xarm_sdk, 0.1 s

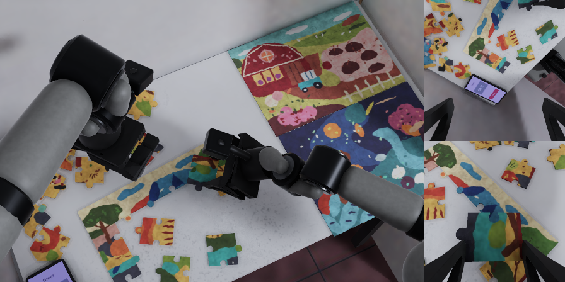R 421 -12 74, 34 65 -68, 88 -47 -1, 56. L 395 147 315, -2 -3 -100, -69 -73 3, 89. Camera 46 102 1095, 39 -12 -91, -28 -96 0
right.set_servo_cartesian([421.3, -11.9, 74.0, -179.3, -47.4, 61.4])
right.set_gripper_position(527)
left.set_servo_cartesian([394.8, 147.2, 314.5, 178.2, -0.2, -43.3])
left.set_gripper_position(844)

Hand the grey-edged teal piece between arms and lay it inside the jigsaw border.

right.set_servo_cartesian([410.7, -11.5, 72.9, -179.4, -47.5, 64.0])
right.set_gripper_position(475)
left.set_gripper_position(842)
